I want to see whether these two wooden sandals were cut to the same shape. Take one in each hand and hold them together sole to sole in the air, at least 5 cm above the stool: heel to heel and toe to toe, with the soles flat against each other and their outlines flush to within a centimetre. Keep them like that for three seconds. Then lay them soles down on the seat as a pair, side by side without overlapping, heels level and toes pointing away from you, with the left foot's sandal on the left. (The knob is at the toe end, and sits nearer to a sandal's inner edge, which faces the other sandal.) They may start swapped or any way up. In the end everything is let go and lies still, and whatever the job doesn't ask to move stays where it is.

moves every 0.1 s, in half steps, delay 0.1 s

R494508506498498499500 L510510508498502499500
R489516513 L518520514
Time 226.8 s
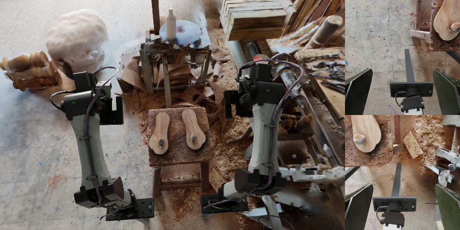C557 R563661355497589546600500506087 L437660346499589546600499505087

R481532527494496498500 L535538528494504500500
R470548539492494499500 L548552539491504501500
R470550545492494499500 L545552542493502502500
R472550546492496498500 L544556546493500502500
R474548548495496496500 L543558548493498502500
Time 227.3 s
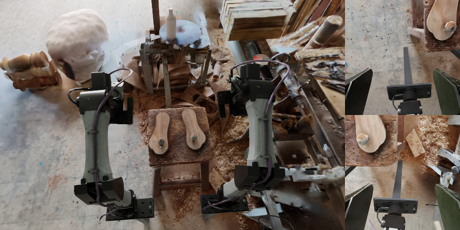C557 R558669361494591540599501512087 L446668352502591542600499498087

R472548548495496496500 L547558549493500502500
R471552549493496496500 L548562552491500501500
R471554549493496496500 L549562550491500501500
R470554547493496496500 L549562550491500501500
R470554547492496498500 L550564546491500501500
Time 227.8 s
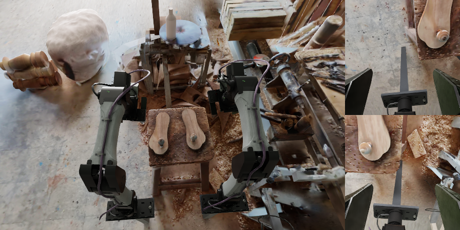C557 R552678369493593535599500517087 L457679361503593536600500493087

R470554547492496498500 L552564547491500503500
R470554545492496498500 L551566544491502503500
R468550546493496496500 L553566545491502503500
R467546548495496496500 L552562547491502501500
R469542551497496497500 L550558546493500502500
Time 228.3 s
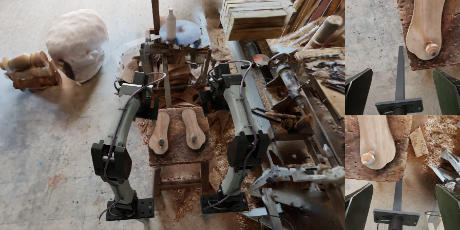C557 R546689376493596527598501521087 L466691368503596529599500488087

R469542551499496497500 L551554548495500503500
R468544546499496496500 L552552547497502501500
R473534537 L541538537
R475534530501498496500 L533540528499498502500
R479532527 L528538524499498502500
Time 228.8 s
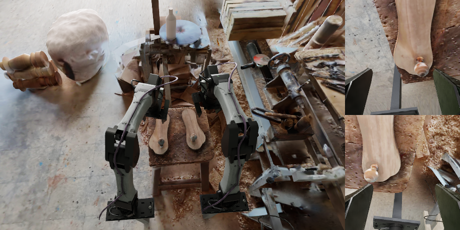C557 R540700383493597522597501526087 L476704375504597524599500485087

R482530522503500499500 L525536521
R484536516 L522538518
R486540510 L518534514
R488542504495500496500 L515532511
R488540504493500496500 L513534504495498503500
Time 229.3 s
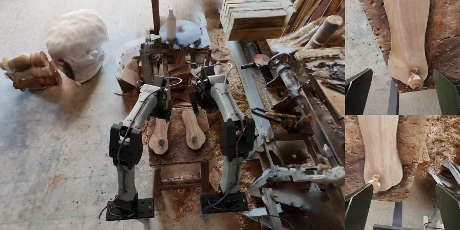C557 R538703386492596525596501526087 L480708379504597525599500484087

R489536501495500496500 L511536499492498504500
R492530499495502496500 L508532496492498504500
R494528498 L507530498495498503500
R494528500 L507528498495498503500
R494532500495500496500 L508532496493498502500
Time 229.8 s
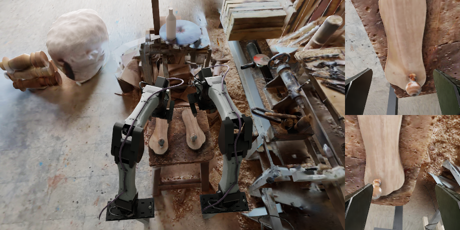C557 R536706387492597525596501527087 L481711380504597525599500484087

R494530498493500496500 L506532494492498504500
R495524496493500496500 L505528491492498504500
R497520495495502496500 L503522490492498504500
R497516495 L501522490492498504500
R497514495 L501522490492498504500
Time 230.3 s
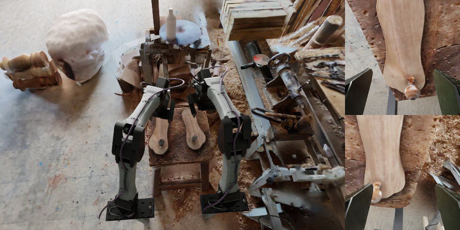C557 R536708388492597524596501527087 L482713381505597526599500484087

R498514493 L499522489492498504500
R498514493495500496500 L499520489492498504500
R498514493 L501520490492498504500
R498514493495500496500 L499520489492498504500
R498514493 L499520489492498504500
R498514493 L499520489492498504500
R498514493 L499520489492498504500
R500512494 L499522489492498504500
R502508494 L501520490492498504500
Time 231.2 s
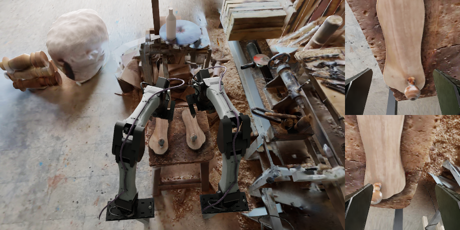C557 R535709388493597523596500527087 L482713381504597525599500484087

R502504494 L501514490495498503500
R502504494 L499508491
R502504494 L498506493
R502504494 L499502496
R501502496 L499502496
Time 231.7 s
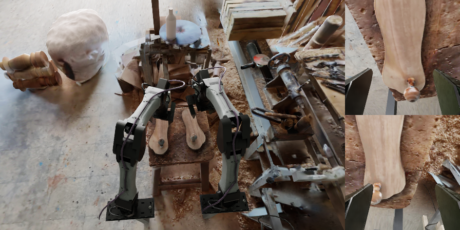C557 R535710387494597523596500527087 L483715380503597523599500485087

R501502496 L499502496
L499502496
L499502496
L499502496
L499502496
L499502496
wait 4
L501506498
L500512500
L499528502
L502538507
L502534507
L503532511
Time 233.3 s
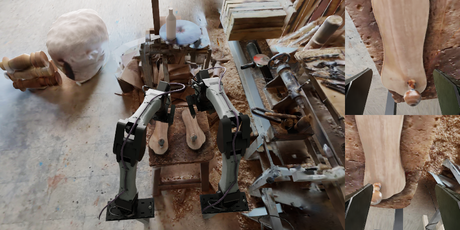C557 R535710387494597523596500527087 L482719378502598521599501485087

L504528514
L504528514
L503522511
L501520509
L502520507
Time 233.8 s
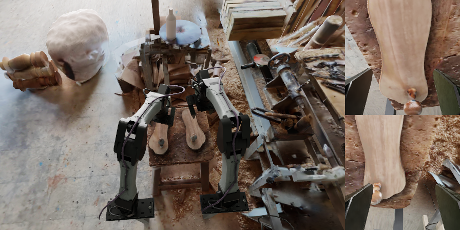C557 R535710387494597523596500527087 L482724379503598522599501485087

L502522507
L502522507
L502520507
L502518507
L502514507
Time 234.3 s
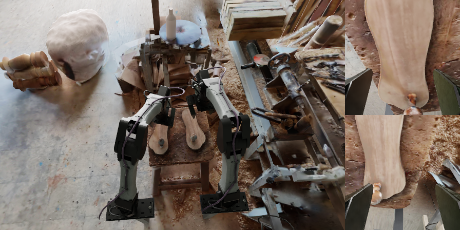C557 R535710387494597523596500527087 L482727379503597522599501485087

L502510507
L501506504
L501506504
L501506503
L501506504
L501506504
L501504504
L501504504
L501506504
L501506504
L501506503
L501506503
L501508503
L501508504
L501512504
L501518504
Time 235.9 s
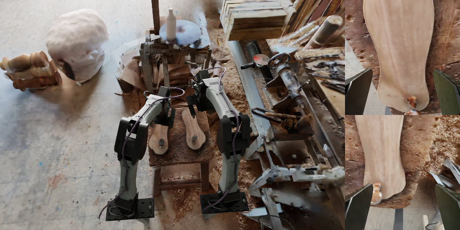C557 R535710387494597523596500527087 L483728379503597523599501485087

L499522502
L499526502
L501524504
L502522507
L502518507
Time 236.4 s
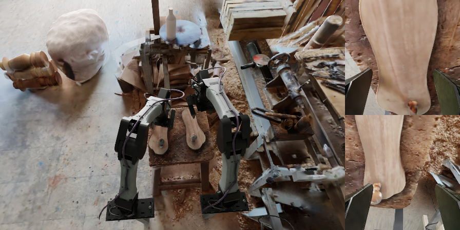C557 R535710387494597523596500527087 L482731379503598522599501485087

L502514507
L500510506
L500508506
L501508504
L501508504
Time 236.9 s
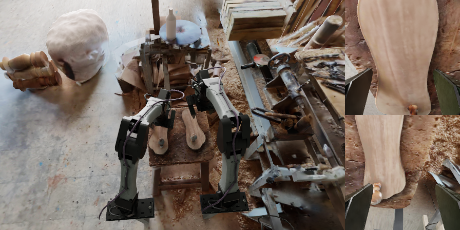C557 R535710387494597523596500527087 L483732379503597523599501485087

L499508504
L499508502
L499506502
L499506502
L501506504
L501506504
L501506504
L501506504
L501506504
L501504504
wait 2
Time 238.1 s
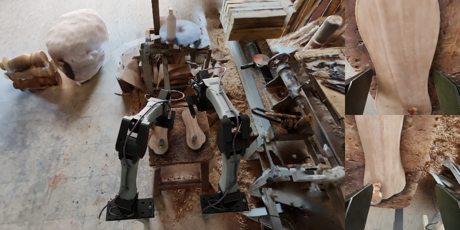C557 R535710387494597523596500527087 L483734379503597522599501485087

L501498504
L499498504
L499498502
L499498502
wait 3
L499498502500500500460
L499498502500500500460
L499498502500500500460
L499498502500500500460
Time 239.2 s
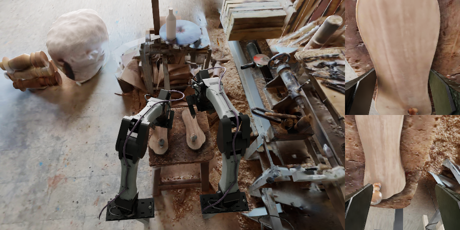C557 R535710387494597523596500527087 L483734380503597523599501485074

L499498502500500500460
L498488499500498500490
L496480499
L492458493500490500490
L488436492500484500490
R496502499 L484426484500474500490
R494504500 L483416480503468499490
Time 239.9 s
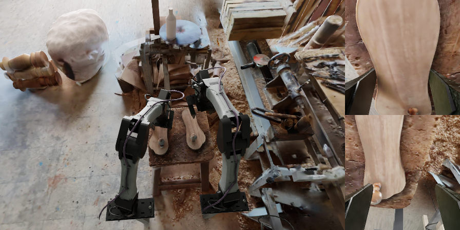C557 R535710387494597523596500527087 L482733379501598521599501488074

R488508498 L480416477507460498490
R486510498 L479418474509454499490
R484512497 L475428468509448499490
R485512501 L469444458504446499490
R484512505 L469456454502446501490
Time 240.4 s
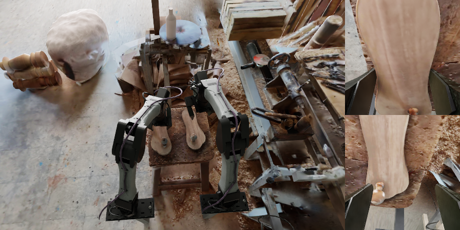C557 R533711386494598521596500528087 L481726375496597522599501511074

R483514507 L468458456502444501490
R479516508 L469462458504444499490
R476516509 L469466458504444499490
R476516509 L469470460504446499490
R477514511506502502500 L473472466506450500490
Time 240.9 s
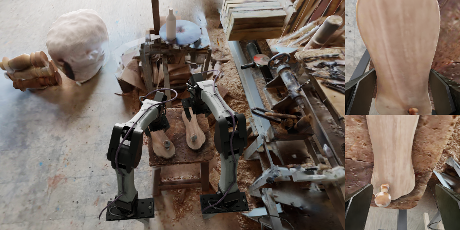C557 R529714385494598520596500528087 L477725368489598518591502541074

R482512511506502502500 L476472471506458500490
R486510512506502502500 L478472476506464500490
R486508512 L480470479506466500490
R486510512 L480472479506468500490
R486510510 L480472479506472500490
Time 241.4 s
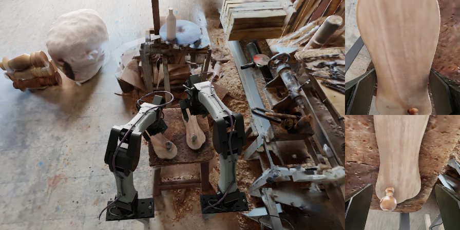C557 R526715385493598520596501528087 L475726363484598516579503561074

R486508510 L481472481504474499490
R489508509 L480472483504476499490
R492506510 L483470486504482499490
R494504511 L484470484504488499490
R496502511 L487468487504492499490
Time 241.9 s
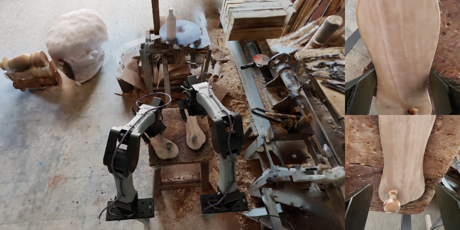C557 R525717385493598520596501528087 L474727362483598514572503569074

R496502511 L487466489504494499490
R496502511 L489466490504494499490
R496502511 L489468490504496499490
R496502511 L489468490504496499490
R497502510 L487468489
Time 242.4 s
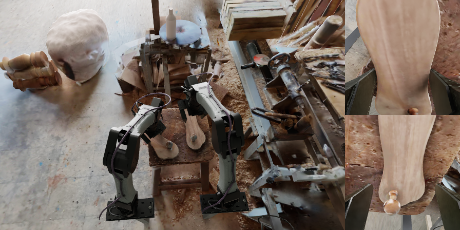C557 R525717385493598521596501528087 L474727362483598514571503570074

R498500506 L487468489
L489468490504496499490
L489468490
L489468490
L489468490
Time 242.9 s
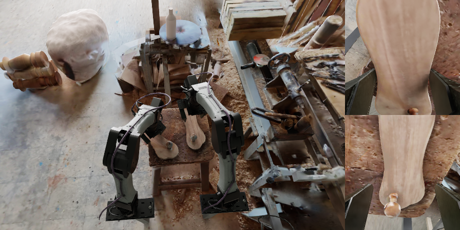C557 R524717386493597522596500527087 L473727361483598514571502570074

R501506498 L489468490
R500512500 L490472492
R499526502 L492484493
R499534504 L496496492
R499530504 L497502495
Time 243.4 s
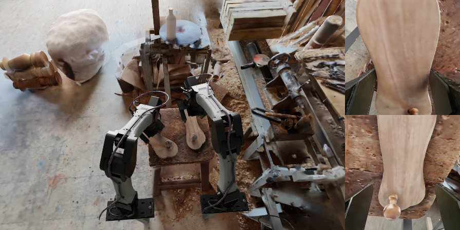C557 R524719386493597522596500527087 L472723361483597517570500571074

R496528505 L497502495
R497522510 L497502495
R498520508 L497502497
R498514506 L497502497
R499514504
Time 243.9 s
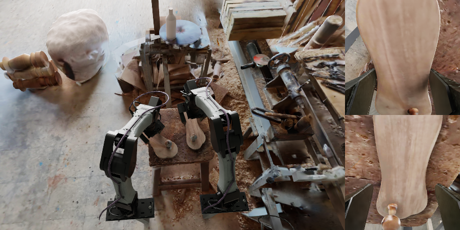C557 R524725386494597521596500527087 L472723361483597516570500571074

R498514506
R499516504
R499514504
R499512502
R499510502
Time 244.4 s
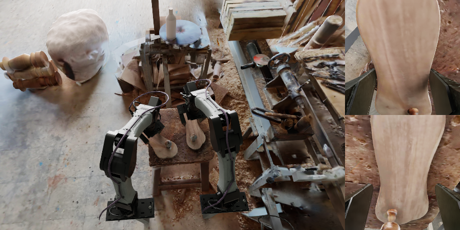C557 R524728386493597522596500527087 L472723361483597516570501572074

R499508502
R499504502
hold
hold
hold
